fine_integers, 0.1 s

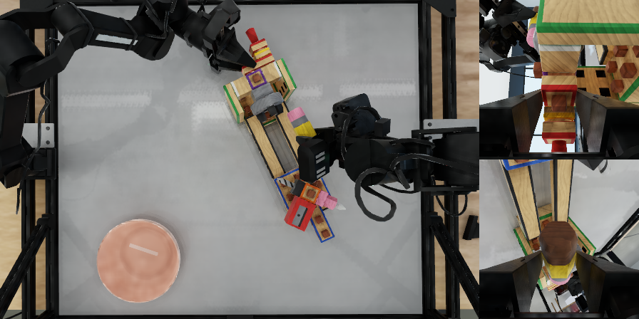R 40 -129 153, 27 60 -75, -37 78 50, 34. L 184 -25 112, -56 -83 -1, 0 1 -100, 31. Camera -5 -6 716, 1 1 -100, -1 -100 -1
4011,-12905,15253,-3892,25997,8359,3430,18433,-2453,11228,-5660,-18946,18698,3109

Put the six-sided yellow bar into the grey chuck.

3710,-12128,14317,-3814,26028,8349,0,18413,-2458,11246,-5662,-18948,18703,0
